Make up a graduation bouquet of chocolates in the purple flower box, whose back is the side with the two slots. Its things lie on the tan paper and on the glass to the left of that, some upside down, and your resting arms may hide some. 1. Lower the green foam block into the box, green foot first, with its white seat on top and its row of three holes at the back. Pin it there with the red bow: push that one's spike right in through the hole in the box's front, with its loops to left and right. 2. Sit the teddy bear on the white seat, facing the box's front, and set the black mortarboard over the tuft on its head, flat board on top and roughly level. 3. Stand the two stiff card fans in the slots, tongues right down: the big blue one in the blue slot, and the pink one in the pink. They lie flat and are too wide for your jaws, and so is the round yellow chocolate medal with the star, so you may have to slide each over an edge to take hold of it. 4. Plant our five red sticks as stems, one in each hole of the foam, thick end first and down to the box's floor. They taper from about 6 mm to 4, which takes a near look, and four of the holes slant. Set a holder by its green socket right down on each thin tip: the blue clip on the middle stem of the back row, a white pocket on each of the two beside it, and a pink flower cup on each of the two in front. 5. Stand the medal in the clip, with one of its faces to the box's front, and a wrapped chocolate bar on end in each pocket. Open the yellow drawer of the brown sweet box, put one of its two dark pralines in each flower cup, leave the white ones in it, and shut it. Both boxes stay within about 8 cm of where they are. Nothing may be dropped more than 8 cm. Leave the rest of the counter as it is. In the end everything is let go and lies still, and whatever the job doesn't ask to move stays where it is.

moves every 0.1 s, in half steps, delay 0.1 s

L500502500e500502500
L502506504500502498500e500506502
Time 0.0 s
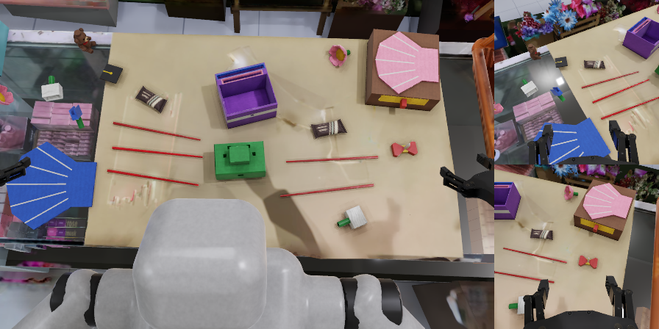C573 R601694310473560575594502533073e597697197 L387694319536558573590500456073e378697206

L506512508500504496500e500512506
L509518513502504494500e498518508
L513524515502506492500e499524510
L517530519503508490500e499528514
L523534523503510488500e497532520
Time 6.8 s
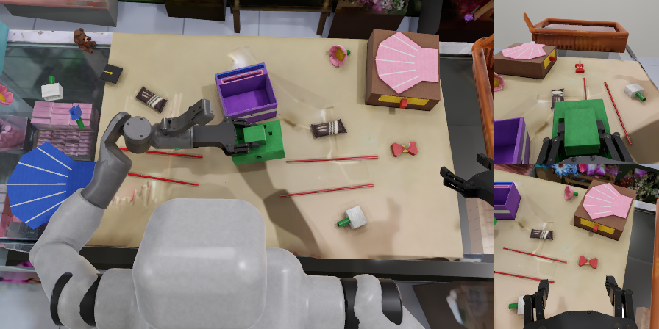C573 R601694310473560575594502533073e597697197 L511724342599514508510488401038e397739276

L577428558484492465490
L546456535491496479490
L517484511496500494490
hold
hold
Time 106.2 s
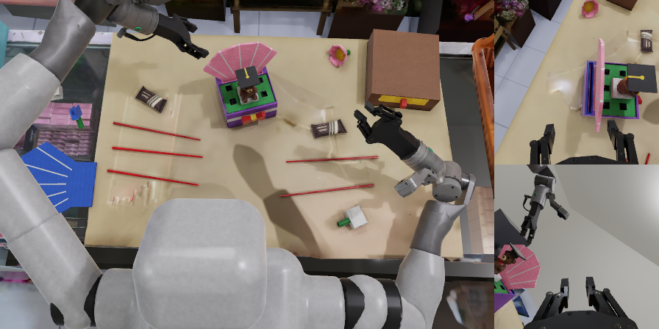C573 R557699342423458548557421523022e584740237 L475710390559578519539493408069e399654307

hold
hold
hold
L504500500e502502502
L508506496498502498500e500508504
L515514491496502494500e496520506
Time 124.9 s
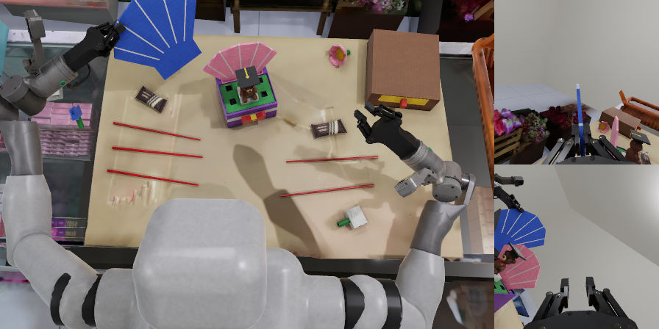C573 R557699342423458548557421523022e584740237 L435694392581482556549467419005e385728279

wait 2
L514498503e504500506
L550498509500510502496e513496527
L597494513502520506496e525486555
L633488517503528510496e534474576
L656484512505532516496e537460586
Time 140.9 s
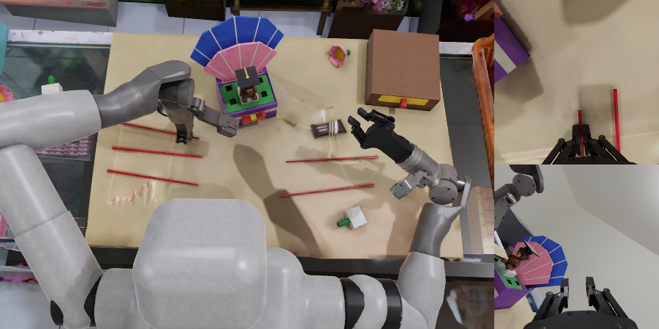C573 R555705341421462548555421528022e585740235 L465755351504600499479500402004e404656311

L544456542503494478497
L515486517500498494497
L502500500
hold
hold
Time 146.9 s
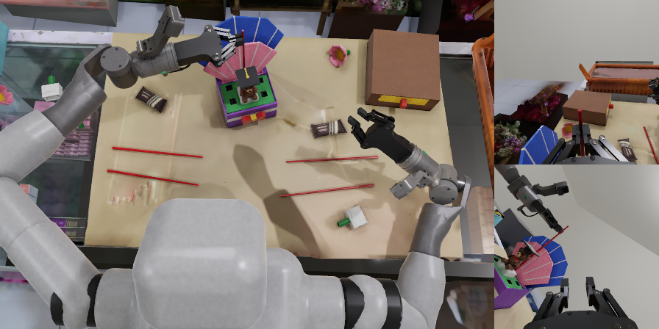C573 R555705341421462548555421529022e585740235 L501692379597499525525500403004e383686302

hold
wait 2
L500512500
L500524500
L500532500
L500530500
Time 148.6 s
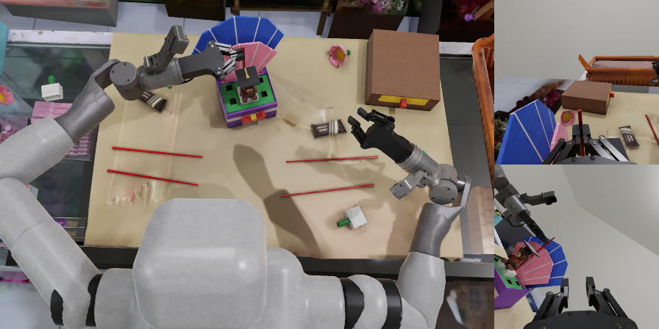C573 R555705341421462548555421529022e585740235 L501706379597499525525500403006e384690302

L494498498500500500514
hold
L488498495
L476498493
L480500495
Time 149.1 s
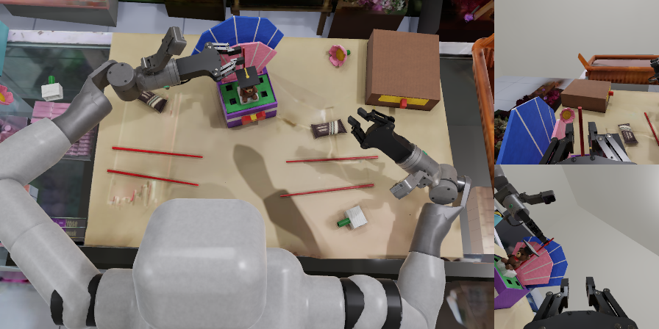C573 R555705341421462548555421529022e585740235 L498706379597499525525500403020e382689301

L479484485500502506500
L473466473499502514500
L476434461501504522500
L489414451500506528500
L495400448502506530500
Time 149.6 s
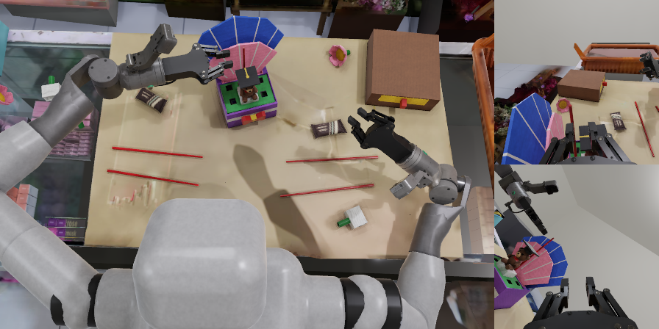C573 R555705341421462548555421529022e585740235 L493698371596515523523501403020e377682295

L495400448502506530500
L495400448502508530500
L495400450504508530500
L500434470505504518500
L500470492504500504500
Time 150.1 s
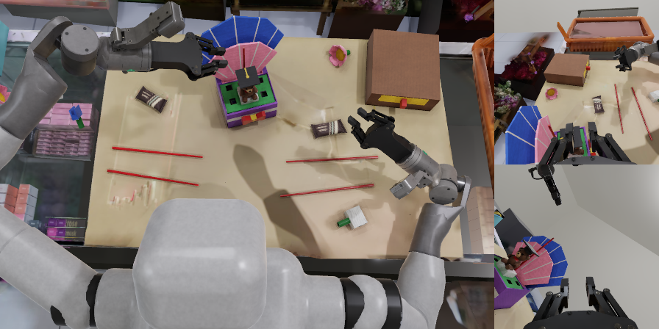C573 R555705341421462548555421529022e585740235 L492677360591538518516507402020e376670293

L498496502
hold
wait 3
R492496496501500490500e508494498
R471486488504500470500e518486493
R451476481509502448500e531476490
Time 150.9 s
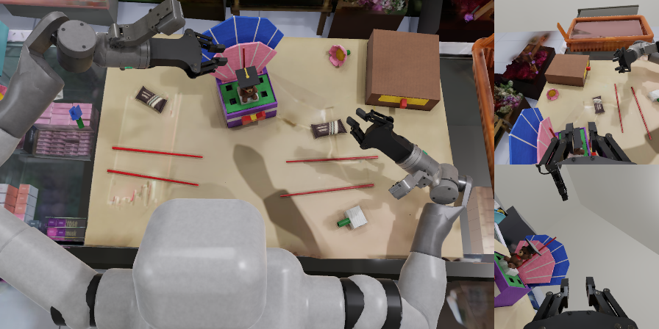C573 R553705340418470548547416528022e587738234 L491677360591538518517507402020e376669293

R441476479513504437500e537470488
R449480479513506439500e535470490
R465486484510504458500e523480491
R484492491507502484500e508492496
R496498498
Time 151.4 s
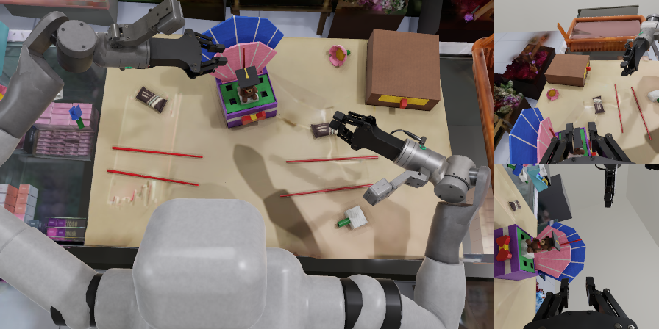C573 R543701337413500550511402519022e593733233 L491677360591538518517507402020e376668293

hold
hold
hold
L509514490500502506500e504494504
L530554464497510522500e515482513
L550612425494520542500e531464526
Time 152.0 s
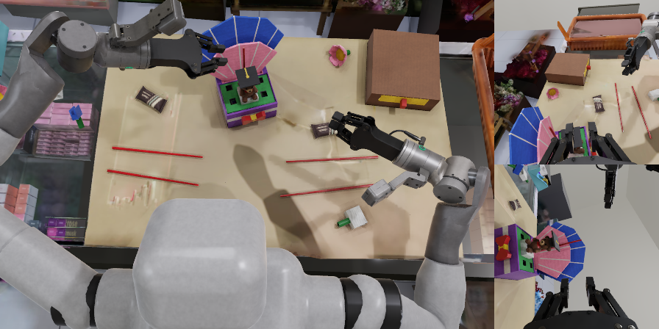C573 R542701337413500550511402519022e593733232 L493681358588544516515507401020e379665294

L546660390491528560500e544446530
L513690375492530578500e557428529
L465700376495528590500e567416524
L410690389501524594500e571410512
L363662411505518594500e572412500
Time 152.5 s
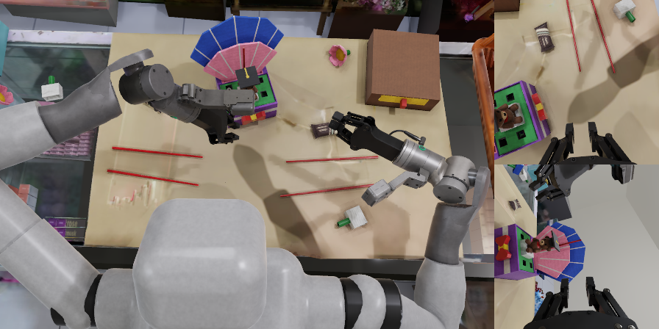C573 R542701337413500550511402519022e593733232 L490726330542591498489503401020e391650299

L333622437507512589500e571418490
L334580459508508577500e563428483
L357544474507504560500e551446483
L409518485504502538500e533466488
L460506492501500516500e514486495
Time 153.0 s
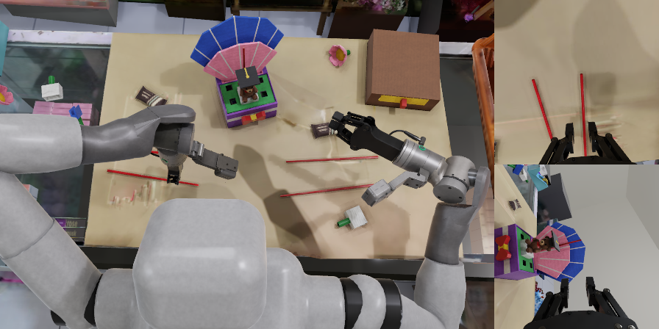C573 R542701337413500550511402519022e593733232 L456745321485599503483500402020e405635297

L488502495
L496502496
L498502498
L498502498
L498502498
L498502498
L498502498
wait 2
L498514498
L498526500
L496532498
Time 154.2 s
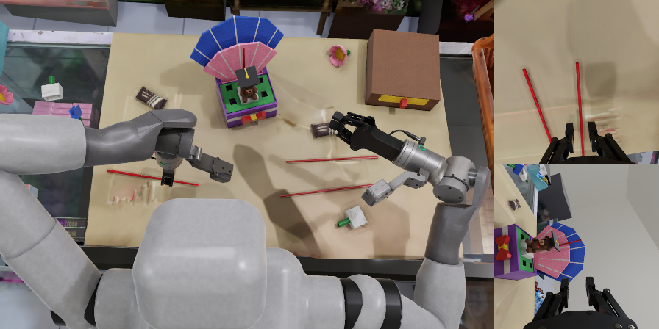C573 R542701337413500550511402519022e593733232 L454747321483598503483500402020e406635298

L496530498
L496530498
L496530498
L494530498e507508510
L494530498e507508510
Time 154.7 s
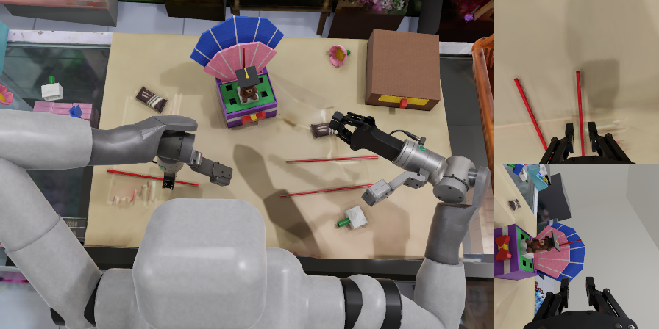C573 R542701337413500550511402519022e593733232 L453754321483598503483500401020e407639302

L496526500
L496524500
L496524500
L498518502500500498489
L500512500500500498490
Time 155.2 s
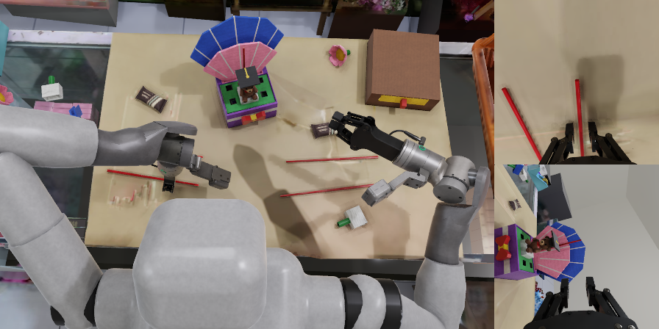C573 R542701337413500550511402519022e593733232 L452760321483598503483500402016e407642304

L500504500500500500484
L500502500500500500490
hold
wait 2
L500480502
L502460502
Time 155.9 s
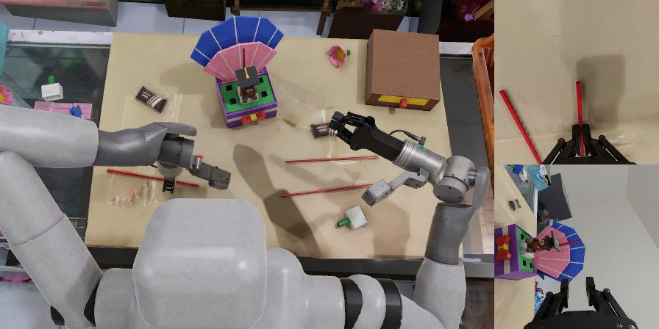C573 R542701337413500550511402519022e593733232 L452760321483598503483500401004e406641303

L535440526501498482497
L565432550502496468497
L577426566504494460497
L581428566504494460497e459516488
L548456543503496476497e474516497
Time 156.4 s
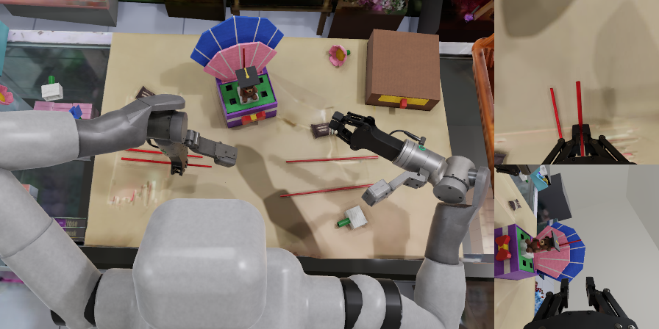C573 R542701337413500550511402519022e593733232 L466744331507600503486504401004e401638298

L517484515502498492497
hold
hold
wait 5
L518492503499500490497e492508502
L561466515494502468497e472530504
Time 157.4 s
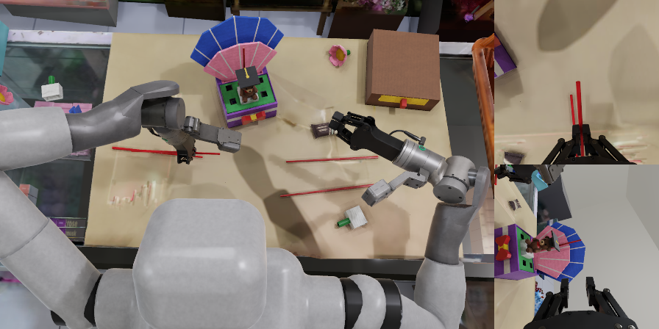C573 R542701337413500550511402519022e593733232 L469741333512599504487506401004e396643298

L602426538491502439497e452558505
L611378566492500419497e434578500
L577340590497498410497e426590490
L522322607505496412497e425592476
L468334608512492425497e434582468
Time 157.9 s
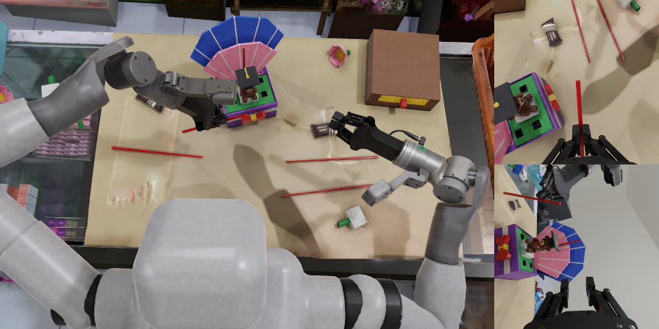C573 R542701337413500550511402519022e593733232 L490709349572570500490510401004e384657296

L437368591515488443497e450564465
L443420557510490464497e467540474
L473468525503496486497e489518489
L494496506
hold
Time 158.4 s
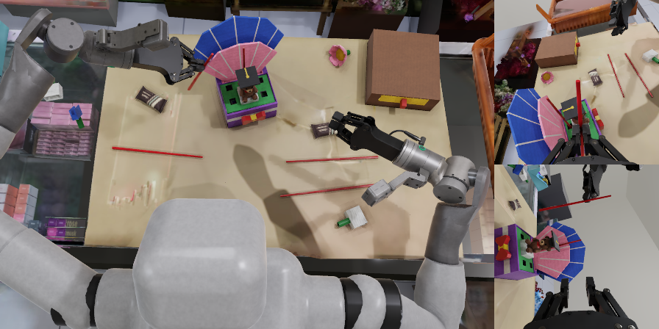C573 R542701337413500550511402519022e593733232 L481690362588547509499519402004e376668291

hold
hold
L504504500500502496497e500506502
L512510501497504482497e498520504
L518516505492502466497e496538504
L511526515488498455497e494552504
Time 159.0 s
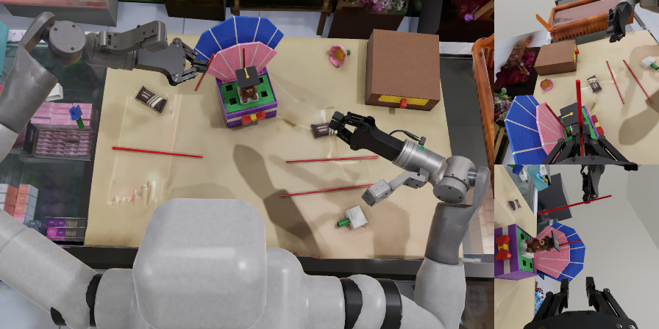C573 R542701337413500550511402519022e593733232 L483691362593536506499517402004e375672291

L501528524487494447497e492562500
L486530533485486443497e492566496
L468534542487478445497e491564489
L456536542488474453497e493554486
L456534538490476463497e495542488
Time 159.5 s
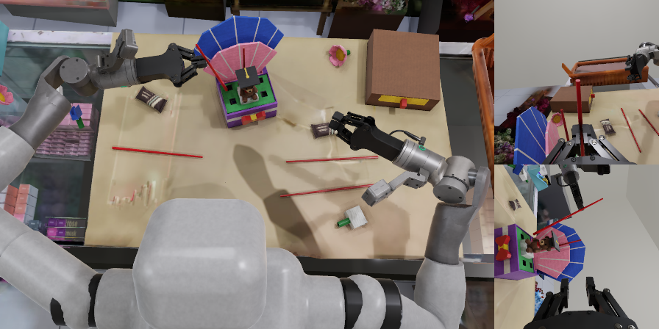C573 R542701337413500550511402519022e593733232 L479695370598489517518505402004e374684291

L469526524493484478497e496526492
L485516511496494492497e498512496
L494504504
hold
hold
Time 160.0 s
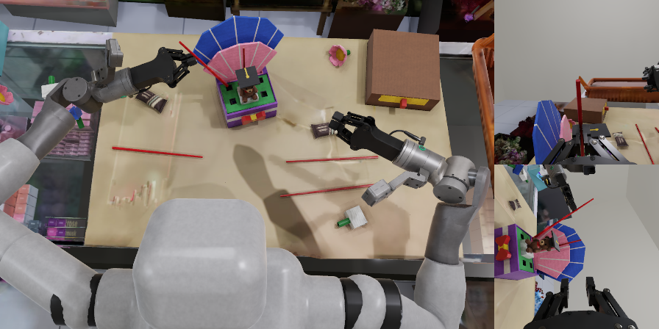C573 R542701337413500550511402519022e593733232 L475698373595481524524500403004e373689289

hold
L502502500
L502506500
L504506502
L504506502
L502506500
L502508500
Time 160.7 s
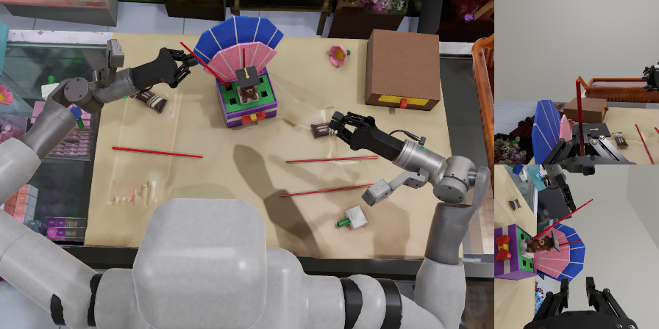C573 R542701337413500550511402519022e593733232 L475699373595481524524500403004e373689290

L502508502
L504508502
L504508502
L504510500
L502508500
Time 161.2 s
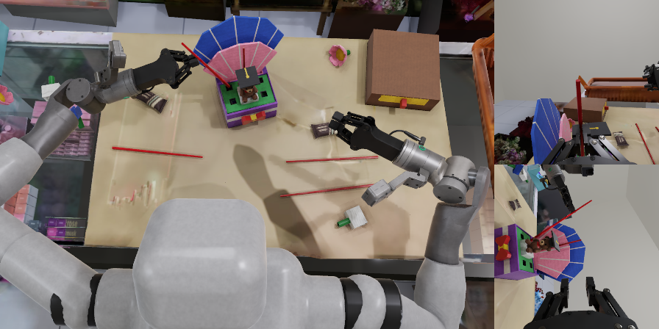C573 R542701337413500550511402519022e593733232 L476700373595481524524500403004e374690290

L502508500
L502508502
L502510502
L504510500
L504510500
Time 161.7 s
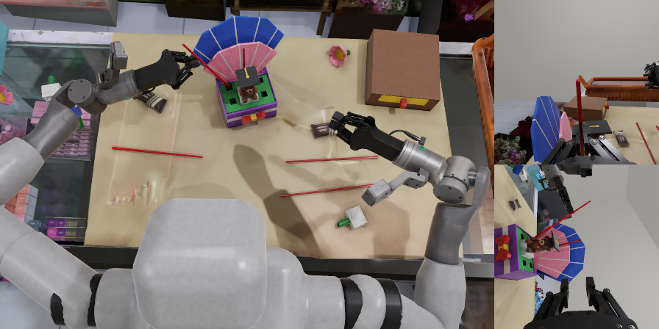C573 R542701337413500550511402519022e593733232 L476702373595481524524500403004e374690291

L504508500
L502506500
L502508500
L502510500
L504510500
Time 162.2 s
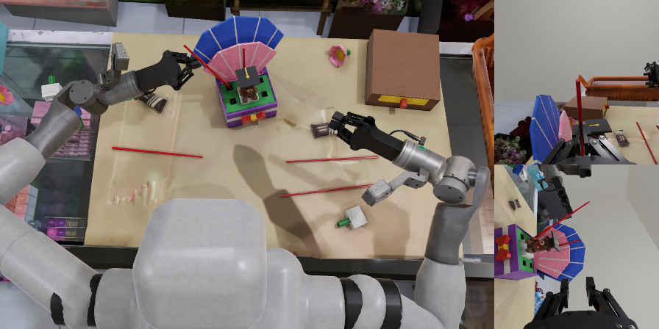C573 R542701337413500550511402519022e593733232 L477703373595480524524500403004e374691291

L504510500
L504508502
L502510500
L502508500
L502506500
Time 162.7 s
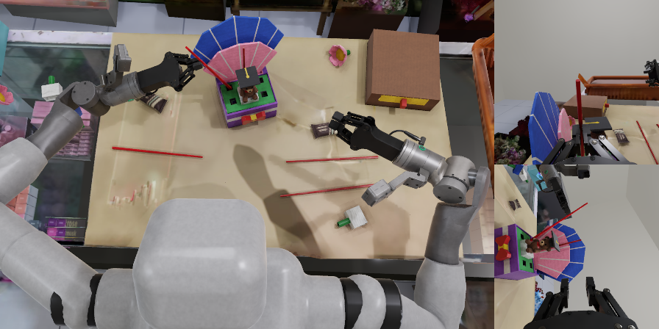C573 R542701337413500550511402519022e593733232 L477704373595481524524499403004e375691292

hold
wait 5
L504510502
L508522502
L510530503
L510530503
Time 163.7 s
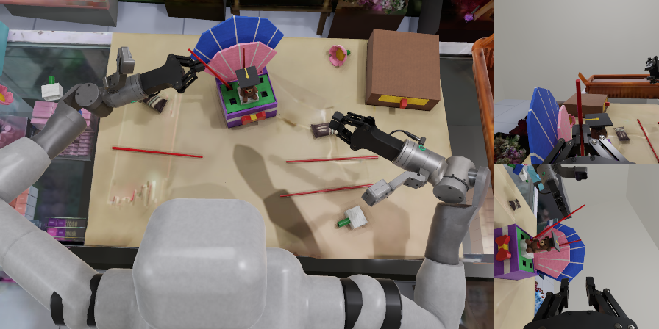C573 R542701337413500550511402519022e593733232 L479708374595481524524500403004e376693293

L510526503
L510526503
L510526503
L508524500
L508524500
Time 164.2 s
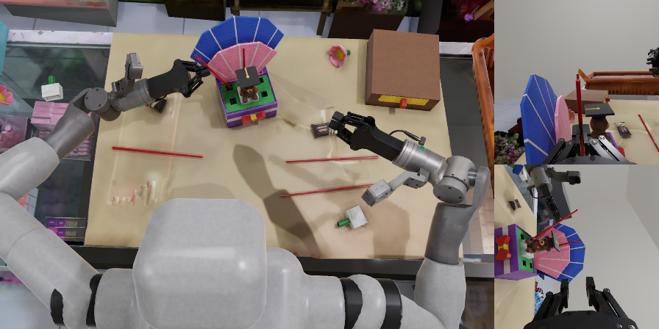C573 R542701337413500550511402519022e593733232 L481714374595481524524500403004e378695295

L508526502
L506518502
L506514502
L506512500
L500510498500500502517
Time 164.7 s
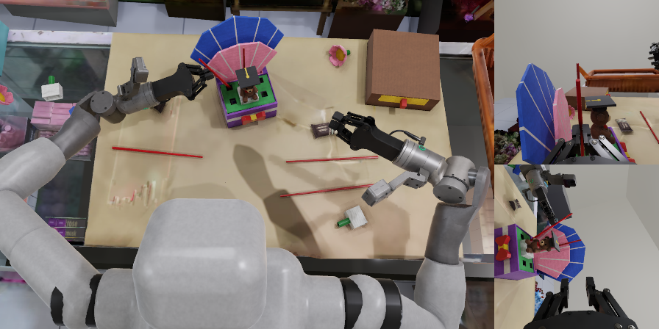C573 R542701337413500550511402519022e593733232 L483719375595481524524500403005e380697297

L494506498500500502517
L494500500500500500514
hold
L488502497
L476504493
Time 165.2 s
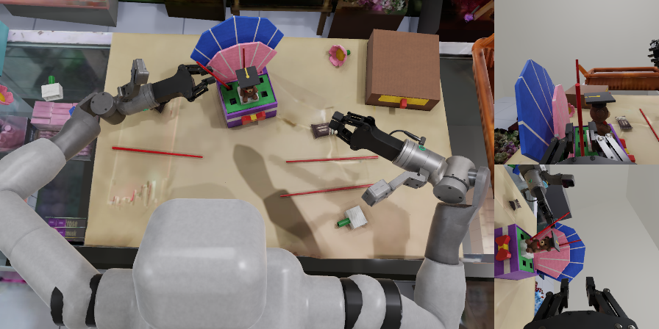C573 R542701337413500550511402519022e593733232 L482720374595481524524500403020e379697296

L478502497
L480496495498498502500
L479492489498498504500
L475490487498498506500
L475488485498500506500
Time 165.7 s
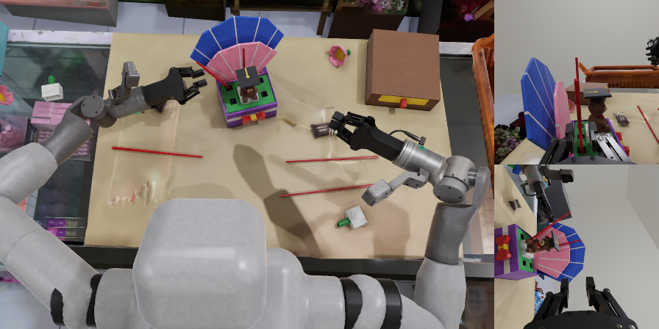C573 R542701337413500550511402519022e593733232 L476719372595484525526499403020e375695291

L475488487498500506500
L459470472493496516500
L444452455489492525500
L435432450491490528500
L439432447491492526500
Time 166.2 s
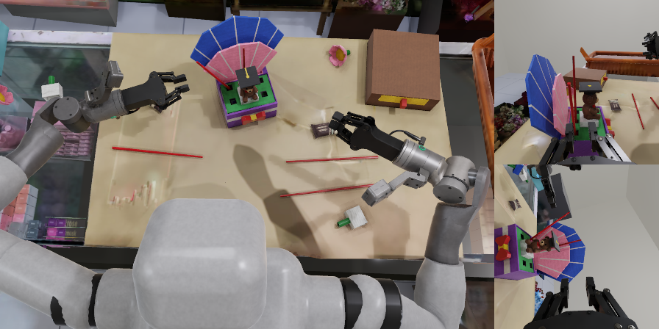C573 R542701337413500550511402519022e593733232 L464713365595503531531495405020e367687277

L439430449491490526500
L437430451491490528500
L464450470497496516500
L491474489
L502496496
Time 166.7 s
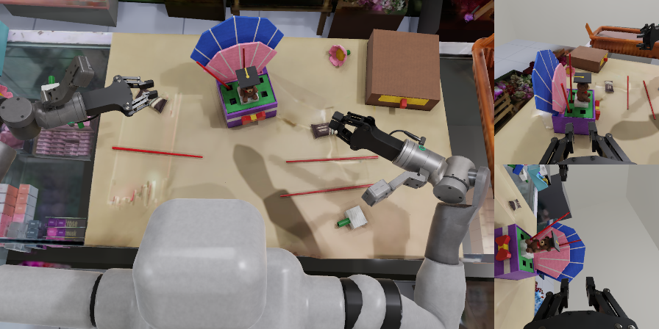C573 R542701337413500550511402519022e593733232 L453702356591521535537495407020e361682259

L502498496
L502498496
L502498496
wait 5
R502502500498500498500e506496500
R504508502492502496500e512488497
R510516507484504491500e524476493
R514522509479506487500e532466492
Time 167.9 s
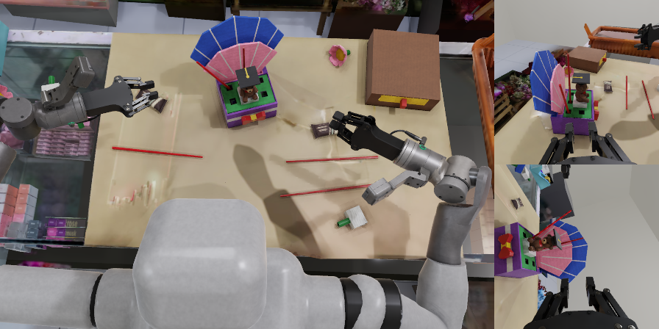C573 R543703337414505551509403524022e596730232 L453702356591521535536495407020e361682259

R518530509473510483500e541454490
R518536507467512480500e547442488
R518542505461512476500e550432493
R518548501459512474500e552422501
R516550497457514472500e552414505
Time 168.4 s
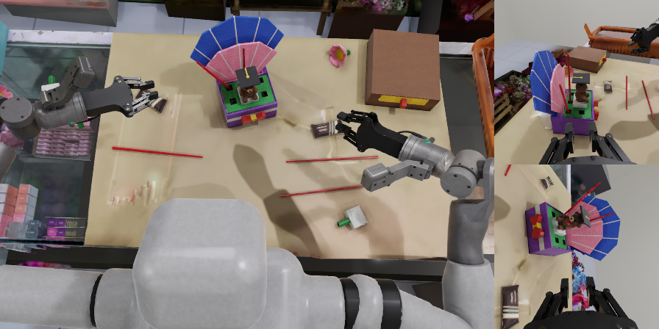C573 R548712340424536554497415552022e606716231 L453702356591521535536495407020e361682259

R514554493456514468500e549406513
R511556487456514466500e545400524
R507556480456514466500e538398532
R503556472456514466500e530398544
R500554468458512464500e521400553
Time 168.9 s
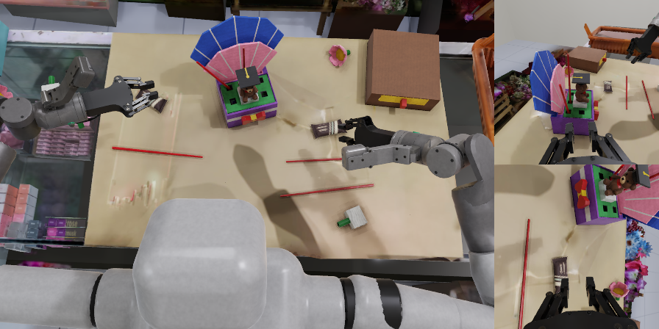C573 R552726337447574542487444582022e616692237 L453702356591521535536495407020e361682259

R496554462460512464500e513404561
R492550456462512464500e504412566
R489548449464510466500e496422572
R487542449468508468500e490430574
R489536451474506469500e484438571
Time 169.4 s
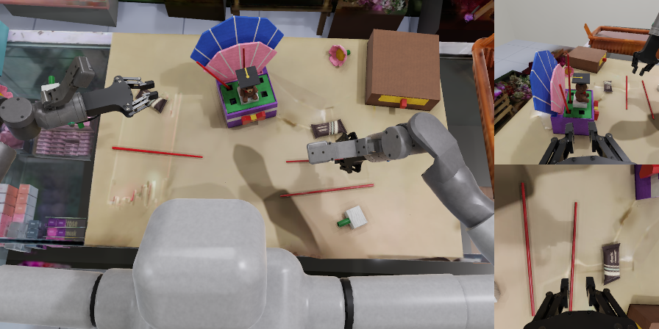C573 R551738326477596518487478597022e617672252 L453702356591521535536495407020e361682259

R487532451475504473500e480450569
R487528451479504475500e479460563
R488522457483504479500e479468555
R490518463487502483500e482476545
R493512474491500487500e484484533
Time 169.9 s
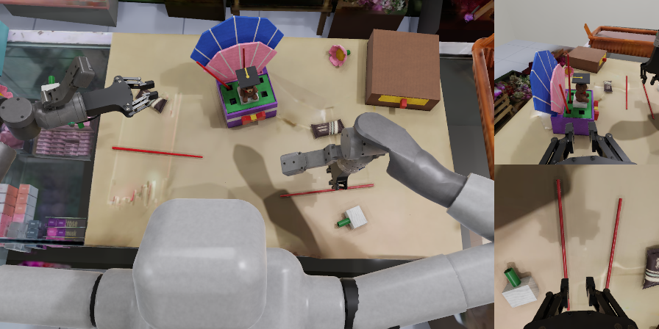C573 R548744316497600503489497599022e613662266 L453702356591521535536495407020e361682259

R495506482494500494500e491492520
R496502492e496498508
hold
hold
hold
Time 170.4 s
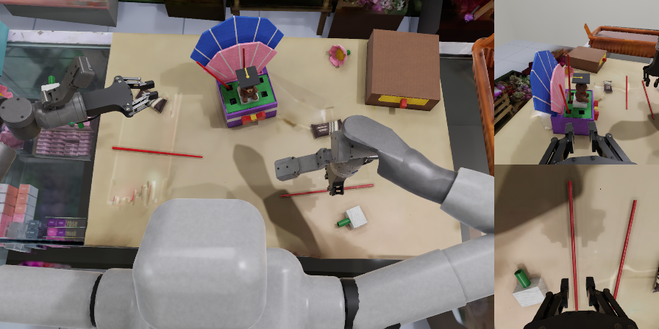C573 R548745314500600501489500599022e611661270 L453702356591521535536495407020e361682259

hold
R500512498
R500524498
R500532496
R498532496
R498530496e495496512
R500530496e495496512
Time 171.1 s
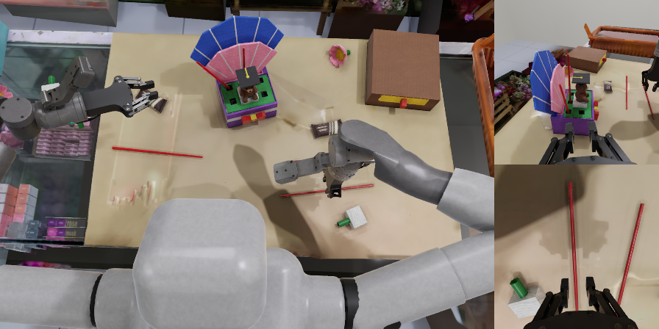C573 R547752313500600500490500599022e611662271 L453702356591521535536495407020e361682259

R502530498500498500500
R500530498
R500524498
R502522500
R502524502
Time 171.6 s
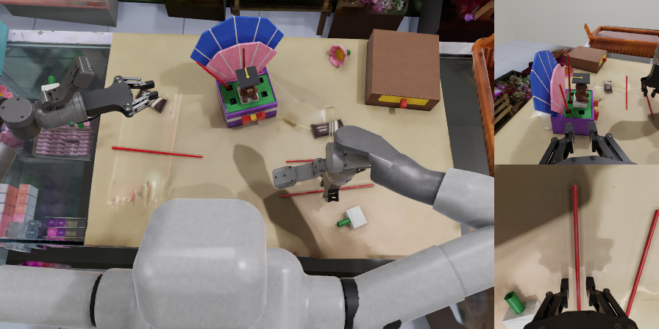C573 R547758313500600500489500599022e610663273 L453702356591521535536495407020e361682259

R502520502500500500487
R500514500498498500487
R500508498498500500482
R502504498498500500489e502510500
hold
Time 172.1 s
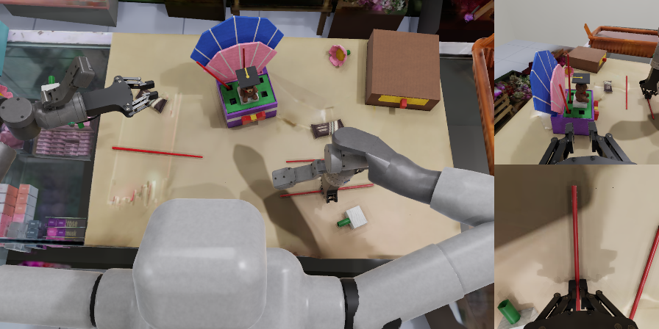C573 R547760313500600500488500599004e610664274 L453702356591521535536495407020e361682259

hold
hold
R500482502
R502462504502500498496
R506440546520500499496
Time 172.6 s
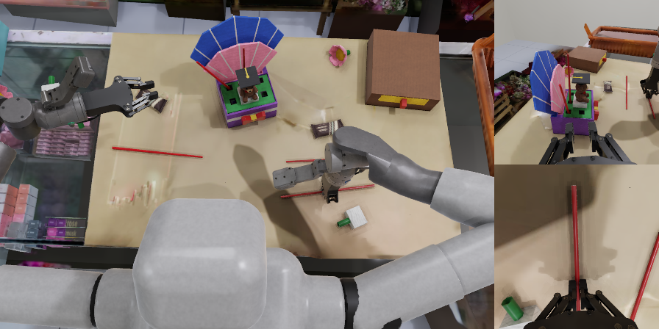C573 R547757313500600499488501599004e611664273 L453702356591521535536495407020e361682259

R509430585536500500496
R505454560524500499496
R499482522508500500496
R500496504
R502498504
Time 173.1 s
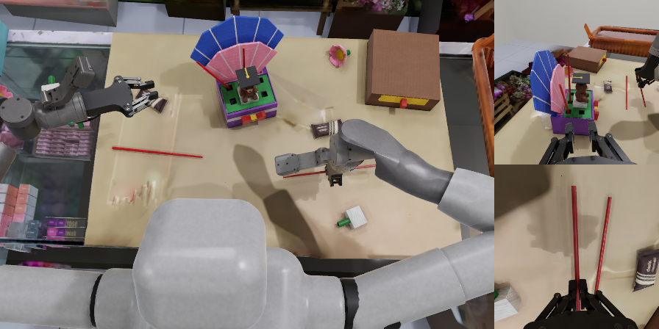C573 R548749323501599513488487598004e611662270 L453702356591521535536495407020e361682259

R500498504
R500498504
R500498504
R500498504
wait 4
R502498504502502502496e502500494
R509496515506506506496e509504478
R517492527511514513496e516510459
R522486541517522521496e521520441
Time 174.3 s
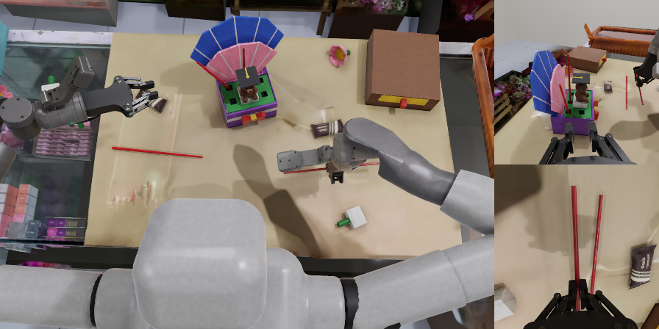C573 R550748326497598518493482598004e613664265 L453702356591521535536495407020e361682259

R525482553520528531496e524532427
R523474565526534539496e524548417
R518466575531538548496e521566415
R508456583537540556496e512584419
R499446592539542564496e504602430
